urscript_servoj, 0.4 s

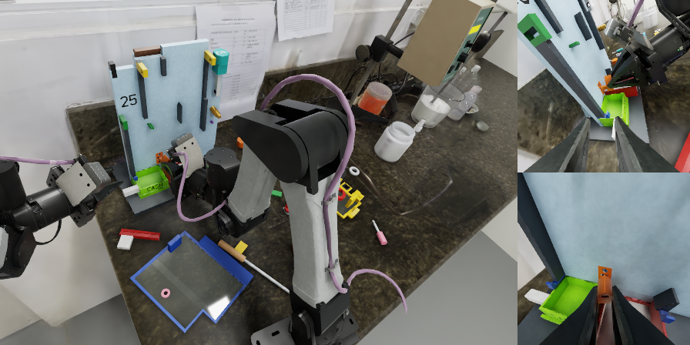R joints 13 121 31 75 -13 -5, 427 -91 71, 87 44 -24, 46 -89 2, 14. L joints -11 113 36 58 49 38, 384 30 108, 48 -85 -21, -84 -37 -40, 26. Camera -34 6 597, 54 -41 -74, -41 -89 20
servoj([0.2290, 2.1113, 0.5464, 1.3102, -0.2307, -0.0856]) # right
rq_move(216) # right
servoj([-0.1858, 1.9706, 0.6347, 1.0069, 0.8503, 0.6708]) # left
rq_move(180) # left

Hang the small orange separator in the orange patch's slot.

servoj([0.2304, 2.1119, 0.5577, 1.2909, -0.2152, -0.0851]) # right
rq_move(255) # right
